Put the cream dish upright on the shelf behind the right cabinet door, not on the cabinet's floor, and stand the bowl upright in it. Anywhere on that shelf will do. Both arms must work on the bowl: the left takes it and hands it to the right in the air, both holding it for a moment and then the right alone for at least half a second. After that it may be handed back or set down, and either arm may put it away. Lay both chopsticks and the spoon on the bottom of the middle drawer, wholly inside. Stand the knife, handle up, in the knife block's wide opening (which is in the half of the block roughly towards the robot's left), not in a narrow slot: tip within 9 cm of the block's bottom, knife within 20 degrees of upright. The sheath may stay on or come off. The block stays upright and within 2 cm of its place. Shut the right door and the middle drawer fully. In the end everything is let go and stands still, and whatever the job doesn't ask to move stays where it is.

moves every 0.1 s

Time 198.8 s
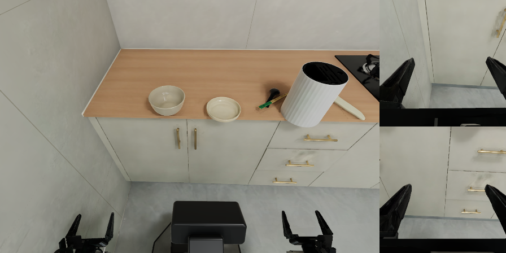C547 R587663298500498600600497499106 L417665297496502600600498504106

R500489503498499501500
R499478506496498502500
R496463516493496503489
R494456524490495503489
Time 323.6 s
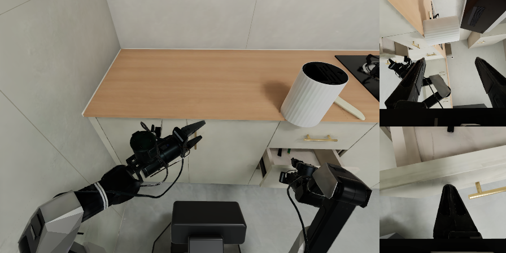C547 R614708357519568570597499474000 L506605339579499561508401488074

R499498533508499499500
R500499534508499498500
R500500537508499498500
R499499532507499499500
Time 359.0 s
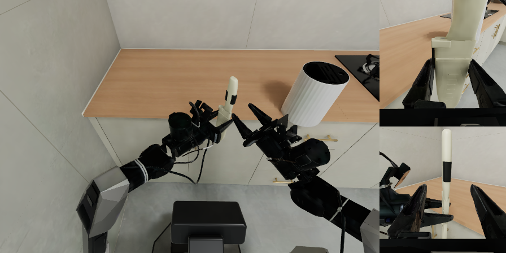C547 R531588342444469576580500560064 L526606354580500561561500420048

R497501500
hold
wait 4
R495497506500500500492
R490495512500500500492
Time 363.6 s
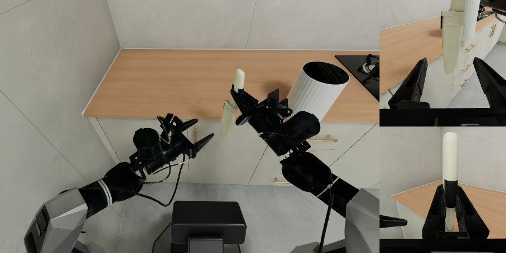C547 R528578353443470577580500559016 L508604340579499561561500421069

R526472498503504501490 L501503500
R528469496505505503490
R530470497506507503490
R531471499505509503490
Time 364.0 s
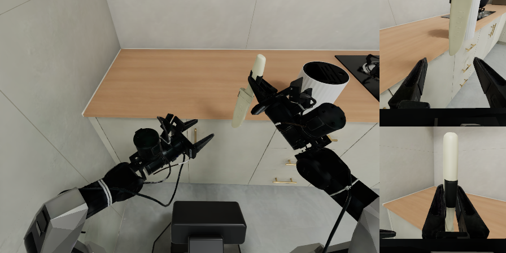C547 R538568353450464579585499553016 L508604340579499561561500421069

R521480498504506502490
R522480498505506502490
R526478499505508502490
R531473499506510502490
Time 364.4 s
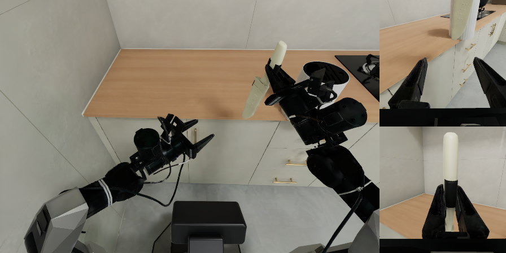C547 R547559353459458581589498545016 L508605340579499561561500421069

R521480498504506502490
R521481500504506502490
R525480502504508502490
R530475502505510502490
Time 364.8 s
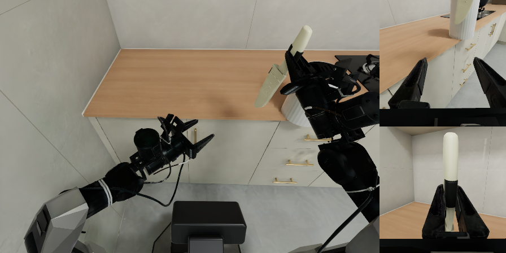C547 R556551353468452581593498536016 L508605340580499561561500420069

R521484501504506502490
R522485502504507501490
R527484505504508501490
R532479505505510502490
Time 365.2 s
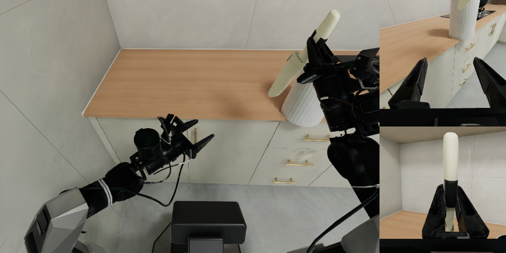C547 R566544353477446581597498526016 L508605340580499561561500420069

R522487504503507501490
R523490505503507501490
R529489508503508501490
R535486509504510502490
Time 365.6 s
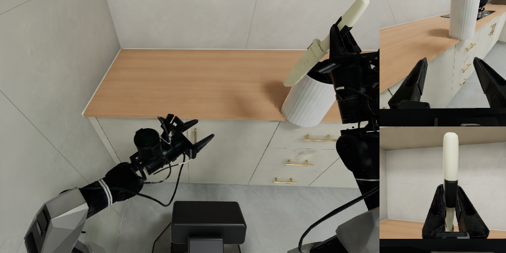C547 R577538354487441580599499515016 L508605340580499561561500420069

R524492508502507501490
R524495510502507501490
R530495512502509501490
R533494512503509500490
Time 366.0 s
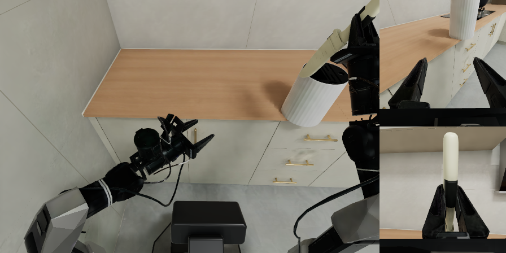C547 R587534357496437578600499504016 L508605340580499561561500420069

R525496510502507500490
R521499510501506500490
R518499509501505501490
R517499507501504501490
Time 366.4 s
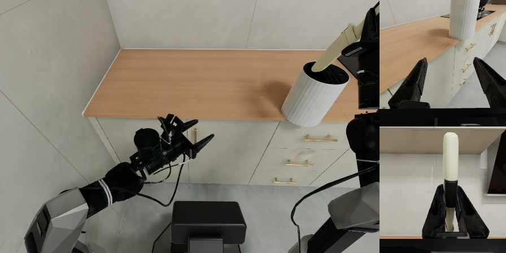C547 R595533359502435576600499497016 L508605340580499561561500420069

R513500506501503500490
R511501506500503500490
R509500505500503500490
R508499504
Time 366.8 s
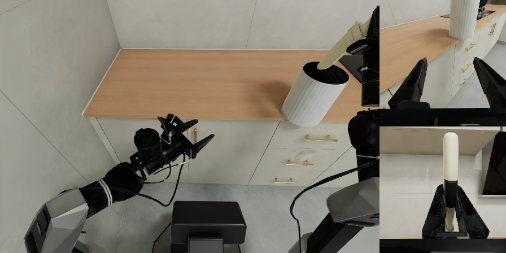C547 R599532361505434575600499493016 L508605340580499561561500420069

R508500503500502500490
R508500504501502500490
R506500504501502501490
R504500502
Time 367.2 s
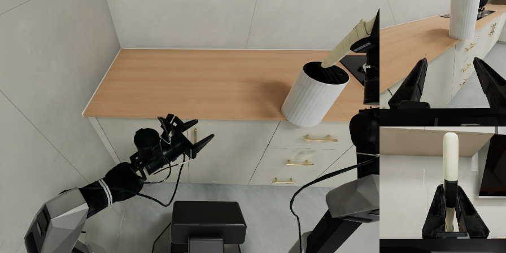C547 R602532361507433574600499491016 L508605340580499561561500420069

R501501502
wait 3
R501507507497500500490
R501513513495500500490
R500518519493500500490
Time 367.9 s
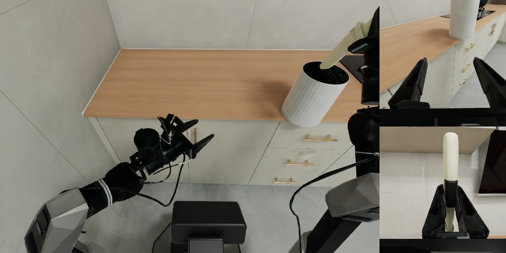C547 R602534364508436577600500490016 L508605340580499561561500420069

R500520521492500501490
R500520521492500501490
R500520521493500500490
R500524521493500500490
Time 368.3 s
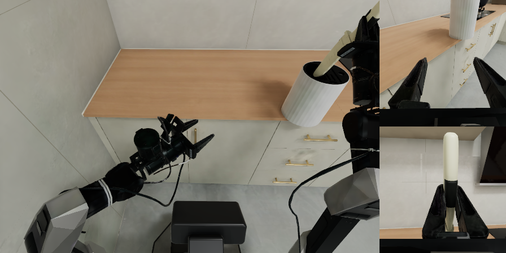C547 R603542372508443582599500490016 L508605340580499561561500420069

R500528521492499501490
R500533519492499501490
R500532514494500500490
R499530509494500500490
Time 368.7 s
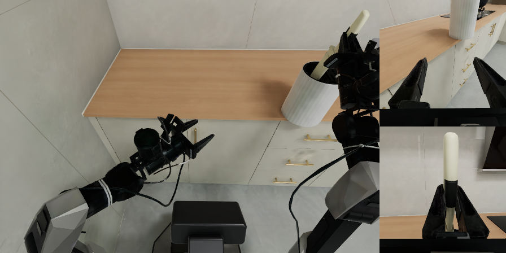C547 R604555380509452588599500490016 L508605340580499561561500420069

R499531509494499500490
R499530507494499500490
R499528506494500500490
R499517503496500500490
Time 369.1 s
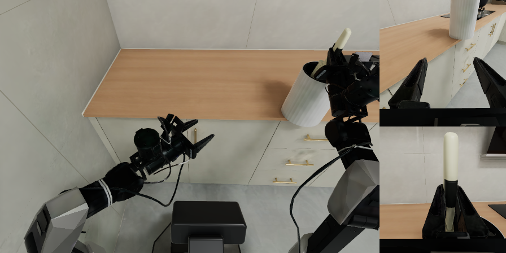C547 R604567384509460591600500490016 L508605340580499561561500420069

R499513500497500500490
R498512499
R498513500498500500490
R499509500
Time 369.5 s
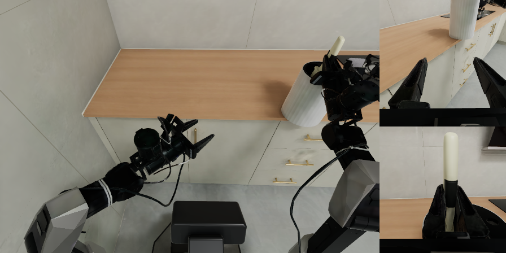C547 R604573385509464593599500490016 L508605340580499561561500420069

R499506499498500500490
R499504498
R499505498
R499506499499500500490
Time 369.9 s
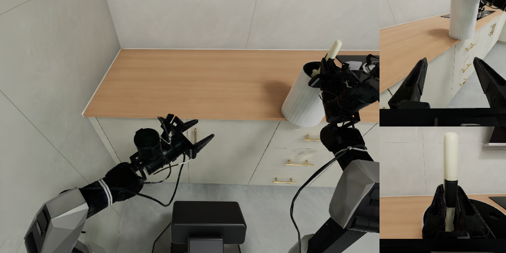C547 R604576385509465593599500490016 L508605340580499561561500420069

R499506499
R499505498499500500490
R499503498
R499500498
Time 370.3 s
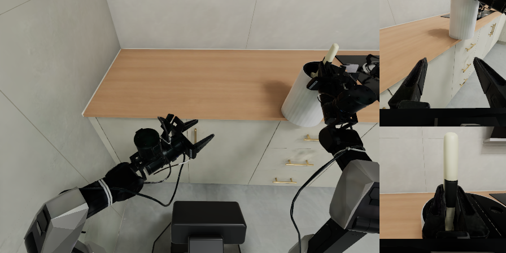C547 R604578386510467594599500490016 L508605340580499561561500420069

R499498497
R499497497
R499497497
R499498498
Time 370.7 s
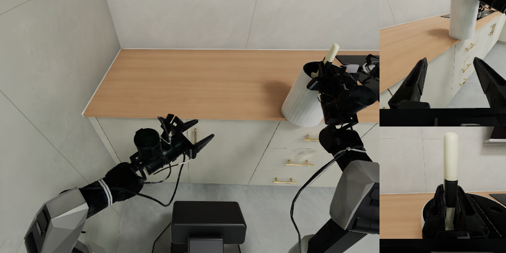C547 R604578385510467594599500490016 L508605340580499561561500420069

R499498499
hold
hold
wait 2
R500500500499500500540
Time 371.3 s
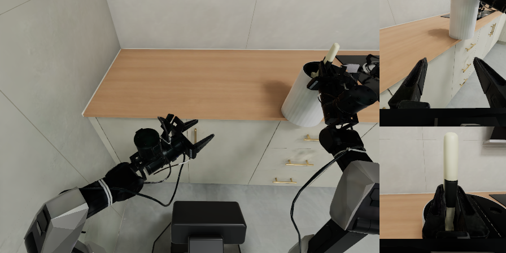C547 R604577385509466594599500490019 L508605340580499561561500420069

R500501500499500500540
R500501500500500500533
R500504502499500500513
R500504502
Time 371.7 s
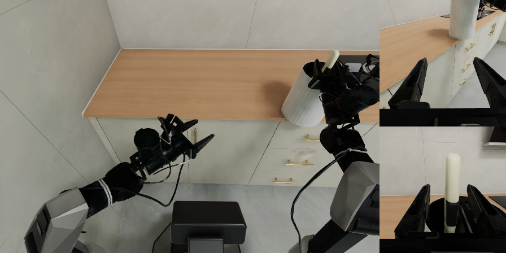C547 R604576384509465593599500490054 L508605340580499561561500420069

R500504502
R500503502
R500502501
R499497489
R498492477
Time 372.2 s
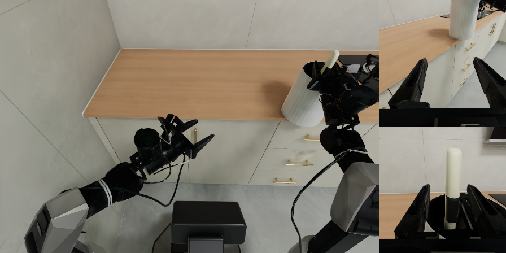C547 R604578384509468594599500490054 L508605340580499561561500420069

R497474462
R497458453
R497453456504500499500
R497458463504500499500
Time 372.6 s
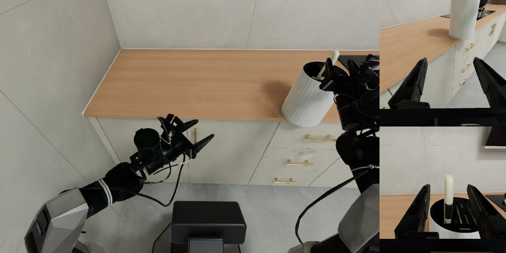C547 R602566370509467594599500490054 L508605340580499561561500420069

R498476479
R500490492
R501499499
hold
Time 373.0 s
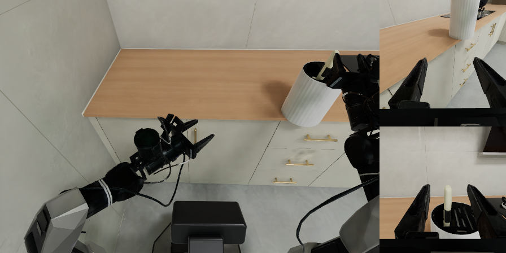C547 R602562366509466594599499490054 L508605340580499561561500420069

hold
hold
hold
hold
hold
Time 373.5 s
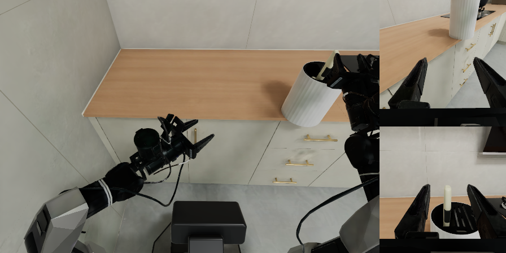C547 R602562366509466594599499490054 L508605340580499561561500420069

hold
hold
hold
hold
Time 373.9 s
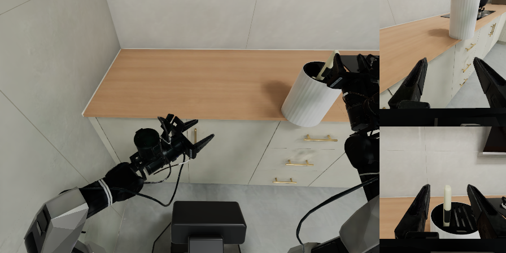C547 R602562366509466594599499490054 L508605340580499561561500420069

hold
hold
hold
hold
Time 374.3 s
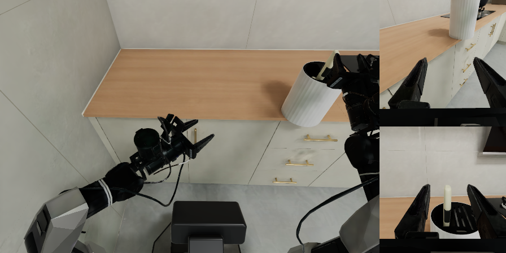C547 R602562366509466594599499490054 L508605340580499561561500420069

done
